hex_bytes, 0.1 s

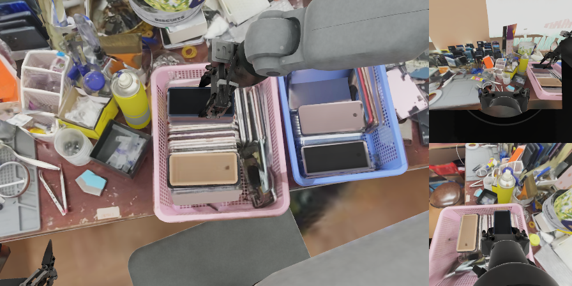R -29 962 359, -41 91 1, 0 -1 100, 67. L -337 859 49, -6 57 82, 100 0 7, 89. Camera 1090, 0 96 27, 100 0 0

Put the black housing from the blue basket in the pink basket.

8037FA82D80080E806615800800800800800800000
